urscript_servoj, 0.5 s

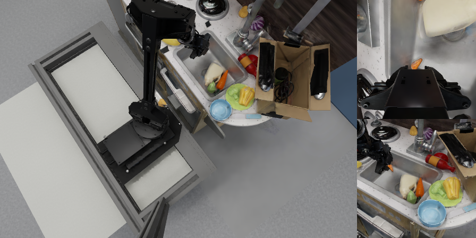R joints 29 24 36 78 -11 31, 327 143 74, 54 8 -84, -83 -11 -55, 26. Camera -6 -141 691, 14 19 -97, 80 -60 0
servoj([0.5029, 0.4136, 0.6259, 1.3621, -0.1895, 0.5387])
rq_move(123)

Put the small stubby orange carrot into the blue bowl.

servoj([0.5727, 0.5350, 0.5126, 1.5481, -0.3012, 0.5257])
rq_move(117)
